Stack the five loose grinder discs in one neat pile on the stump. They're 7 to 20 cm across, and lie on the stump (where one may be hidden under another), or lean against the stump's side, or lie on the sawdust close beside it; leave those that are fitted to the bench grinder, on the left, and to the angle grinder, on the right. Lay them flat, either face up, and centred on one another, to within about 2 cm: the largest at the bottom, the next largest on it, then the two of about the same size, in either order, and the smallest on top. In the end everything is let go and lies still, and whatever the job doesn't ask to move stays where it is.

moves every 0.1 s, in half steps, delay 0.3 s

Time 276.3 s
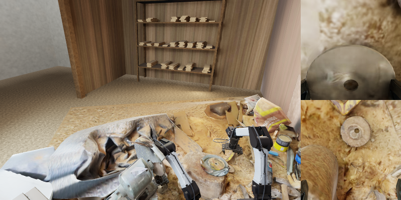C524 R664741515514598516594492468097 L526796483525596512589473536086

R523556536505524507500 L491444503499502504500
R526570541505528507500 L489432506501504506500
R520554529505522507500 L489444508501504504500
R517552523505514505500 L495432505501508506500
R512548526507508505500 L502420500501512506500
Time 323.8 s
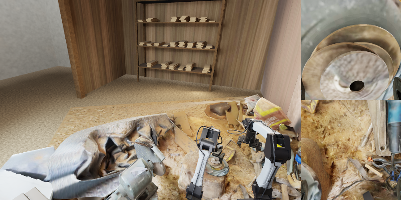C524 R676704489522596516583490445098 L625739493520597488572478434098

L504502490494500497500
L501494494496498497500
L501488496498500500500
L499468496
L501446496
L492424499498498500500
L486408500502496500500
L454406497506482503500
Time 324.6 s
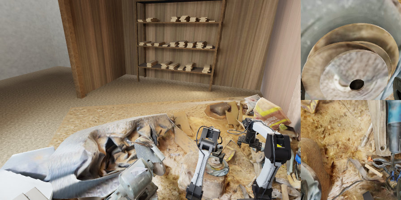C524 R676704489522596516583490445098 L625737493520597487572477435098

L426402496511470508500
L405404501515462510500
L396418504516458515500
L408440504514462514500
L413448501512464514500
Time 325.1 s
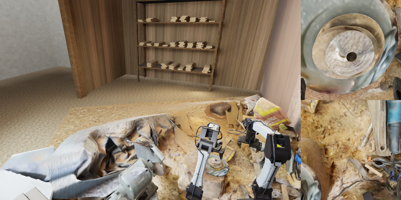C524 R676704489522596516583490445098 L619724493520598491577479440098

L411448502512462514500
L415446503512464514500
L415444503514464514500
L421448500514468512500
L426452496512470512500
